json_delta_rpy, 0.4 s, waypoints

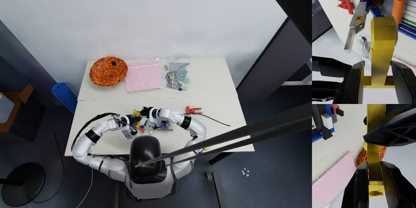R 299 35 238, 39 68 -62, -2 68 74, 13. L 273 59 216, 41 -65 -64, 14 74 -66, 26. Camera -104 -33 1046, 49 -1 -87, -5 -100 -2

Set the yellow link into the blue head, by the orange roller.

{"right": {"position": {"x": -0.8, "y": 0.1, "z": 4.1}, "rotation": {"roll": 1.8, "pitch": 1.0, "yaw": -0.3}, "grip": 0.00}, "left": {"position": {"x": -28.1, "y": 43.3, "z": 40.2}, "rotation": {"roll": -4.7, "pitch": 3.3, "yaw": -1.6}, "grip": 0.33}}
